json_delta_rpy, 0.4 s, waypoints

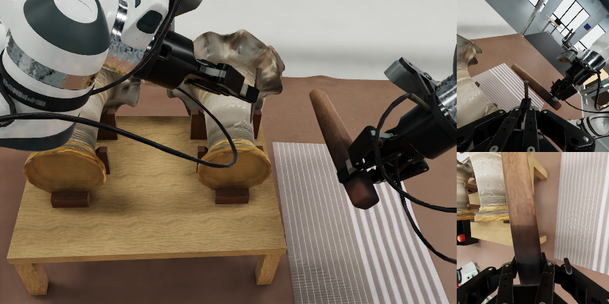R 420 -301 275, 3 53 -84, 6 -84 -53, 42. L 509 -133 367, 5 -88 -47, -71 -36 60, 6. Camera -13 -26 812, 67 -11 -74, -7 -99 9

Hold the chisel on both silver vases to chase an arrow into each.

{"right": {"position": {"x": 0.0, "y": 0.0, "z": -60.0}, "rotation": {"roll": -14.6, "pitch": 0.9, "yaw": -3.6}, "grip": 0.02}, "left": {"position": {"x": -25.4, "y": 9.8, "z": 4.0}, "rotation": {"roll": 0.5, "pitch": 10.6, "yaw": 2.6}, "grip": 0.00}}
